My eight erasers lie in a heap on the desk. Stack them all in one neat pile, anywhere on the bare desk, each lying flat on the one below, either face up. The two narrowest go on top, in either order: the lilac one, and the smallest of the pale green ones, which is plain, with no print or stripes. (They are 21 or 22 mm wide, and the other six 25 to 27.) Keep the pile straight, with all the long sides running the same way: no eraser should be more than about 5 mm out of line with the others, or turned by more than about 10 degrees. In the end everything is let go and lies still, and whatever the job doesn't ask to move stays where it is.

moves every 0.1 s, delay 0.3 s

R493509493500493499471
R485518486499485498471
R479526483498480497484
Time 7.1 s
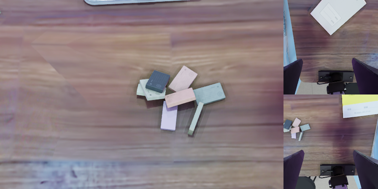C570 R554602317499589545600500501087 L402601316499590544600500502087

R478527485498478497500
R485519490498483498500
R485522491497482497500
R482525492498480498500
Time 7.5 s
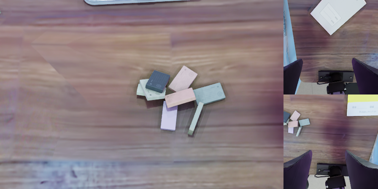C570 R549612313496591541599497516058 L402601316499590544600500502087

R484521491498483498500
R484521490498482499500
R481524491499480499500
R484520492498483499500
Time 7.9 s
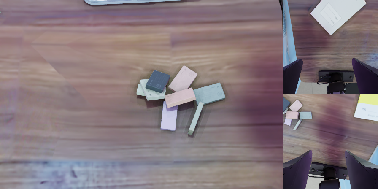C570 R544622311493594534594495533058 L402602316499590544600500502087

R484523492496483499500
R483527495496483499500
R482533493494482498500
R480537491494480498500
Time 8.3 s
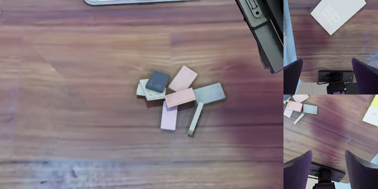C570 R540629309489595530588495547058 L402602316499590544600500502087

R479537490495478499500
R483527490496482499500
R483527490496481500500
R480530491497479501500
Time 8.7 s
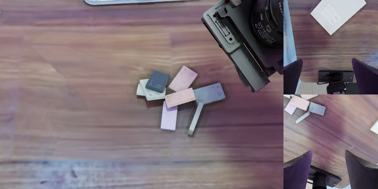C570 R534641307486596523578496563058 L402602316499590544600500502087

R484526490496482501500
R484528488496481500500
R482527491497481502500
R483526490497482501500
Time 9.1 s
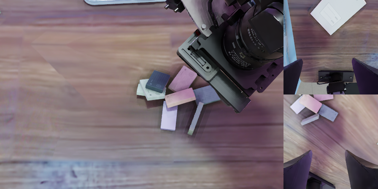C570 R529651304484597516565499576058 L402602316499590544600500502087

R486523490497483501500
R487519492498485502500
R488517492498487502500
R490515492497488502500
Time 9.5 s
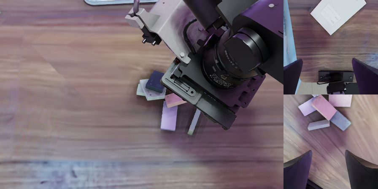C570 R524659301481598511553500585058 L402602316499590544600500502087

R491512493498490502500
R491510495498491502500
R492509495498492501500
R494510496499494501500
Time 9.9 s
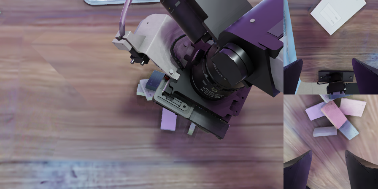C570 R522663300479597508544502590058 L402602316499590544600500502087

R497510498500496500500
R498508497500497500500
R498506498500497500500
R498504498500497500500
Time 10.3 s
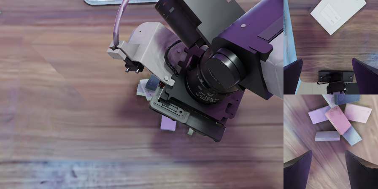C570 R521666300478597507540503591058 L402602316499590544600500502087

R497503498
R498503498
R498503498
R498502499
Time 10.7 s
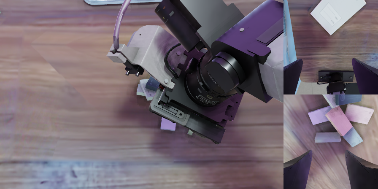C570 R521667299478597507540503592058 L402602316499590544600500502087

R498501499
hold
hold
hold
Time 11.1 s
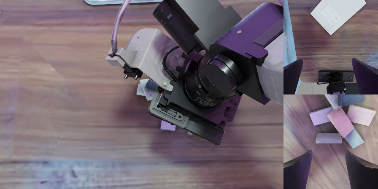C570 R520668299478597506538503592058 L402602316499590544600500502087

hold
R498504501
R497507502
R497509501
R498509500
R498508500
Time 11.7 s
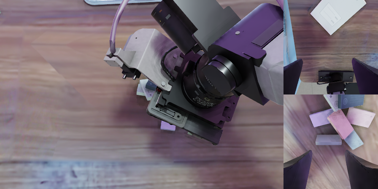C570 R519668300478597507538502593058 L402602316499590544600500502087

R498508500499500499500
R499507499
R499506499
R500504500
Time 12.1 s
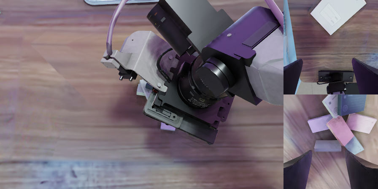C570 R519671300478597506537502593058 L402602316499590544600500502087

R501502500
hold
hold
hold
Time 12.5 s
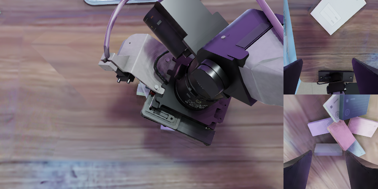C570 R518672300478597506537503593058 L402602316499590544600500502087

R501498501500501500477
R500496503501502501477
R500491507502502502488
R500486510504503503492
R500481509504503503492
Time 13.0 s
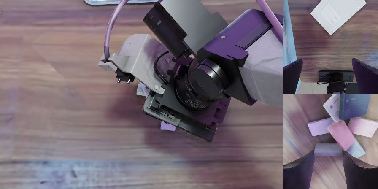C570 R518672300478597506537503593044 L402602316499590544600500502087

R501477509504503503492
R495478504506509503490
R487481501509515503490
R484482500511521503490
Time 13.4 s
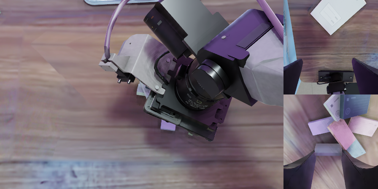C570 R519672299479598505537503593044 L402602316499590544600500502087

R484485499512525502490
R489488500511528502490
R490490501512530502490
R492496501511530501490
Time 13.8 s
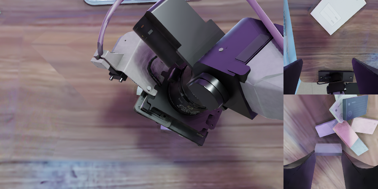C570 R514668298477596515548498588044 L402602316499590544600500502087

R492501500511530500490
R492500501512530502490
R491500502513530503490
R491498503513530504490
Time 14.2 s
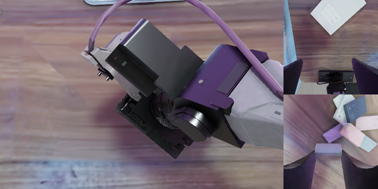C570 R509668296482594528567491574044 L402602316499590544600500502087

R491497504514529505490
R485492507516529508490
R480486510517528511490
R479486510518528513490
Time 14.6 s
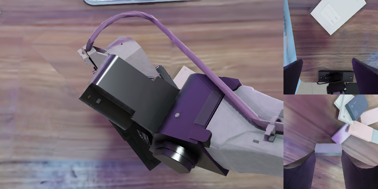C570 R505669293487591540583487555044 L402602316499590544600500502087

R478485510519528514490
R479485509519527514490
R481485509519527514490
R480484510519525515490
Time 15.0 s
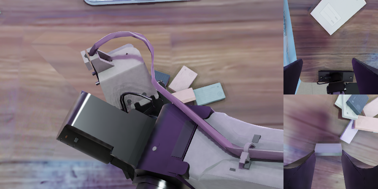C570 R500669292491584554593488534044 L402602316499590544600500502087

R481483510519523515490
R483483511516519513490
R489486512513514510490
R493488513510510507490
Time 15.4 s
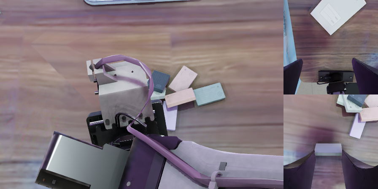C570 R496670290496576565599494513044 L402602316499590544600500502087

R496491511508506505490
R497494509507504503490
R499496508506503502490
R501497507505503500490
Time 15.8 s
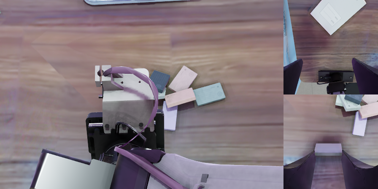C570 R495670291498571570600499504044 L402602316499590544600500502087

R502498507505502500490
R502497507505502500490
R503496506505502499490
R503496506505502499490
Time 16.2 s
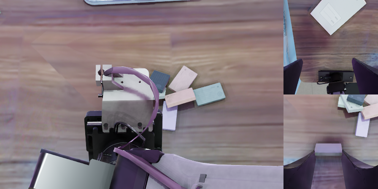C570 R494670291497571571600501503044 L402602316499590544600500502087

R503495506505502499490
R502496505504502499490
R501497504503502500490
R500498502
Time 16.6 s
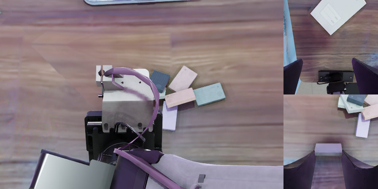C570 R494670292498569572600501503044 L402602316499590544600500502087

R499498501
hold
hold
hold
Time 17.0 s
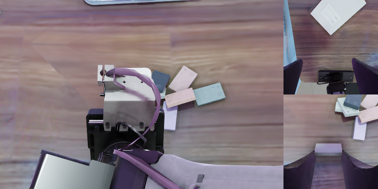C570 R495669293499567574600500501044 L402602316499590544600500502087

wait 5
R497501498
R497503496
R497504496
R497504498
R498504500
R499504500500499501490
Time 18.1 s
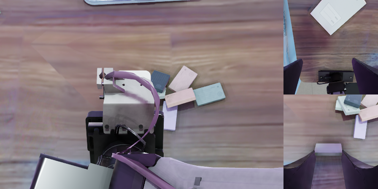C570 R495670292499568574600500501044 L402602316499590544600500502087

R498504501
R501504500
R504505499
R505505499
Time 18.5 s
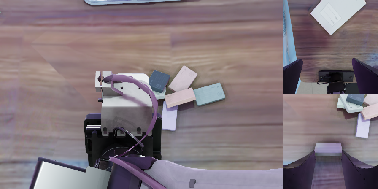C570 R493671292498567574600502501044 L402602316499590544600500502087

R505505499
R505505499
R505505499
R505504499
R504503499
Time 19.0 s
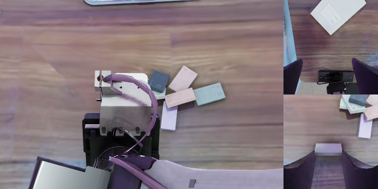C570 R493671292497567574600503501044 L402602316499590544600500502087

R502502500
hold
hold
R499498500500500501517
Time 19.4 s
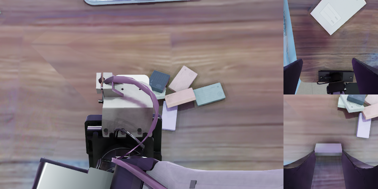C570 R494672292498567574600501502044 L402602316499590544600500502087

R498495500500501502517
R495489501500501503512
R492484502500501505500
R490479502501500506500
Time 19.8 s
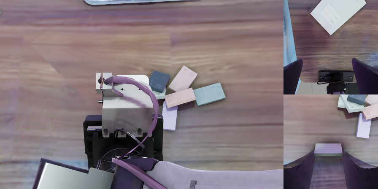C570 R494672292498567574600501502059 L402602316499590544600500502087

R488473503501500507500
R493471507497497502500
R497471512494493497500
R499474514492488493478
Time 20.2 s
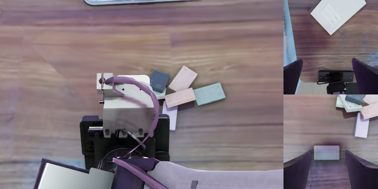C570 R495671291498567574600500502059 L402602316499590544600500502087

R500477512491485491478
R501480510491482490488
R501481509490481490500
R502481510490480490500
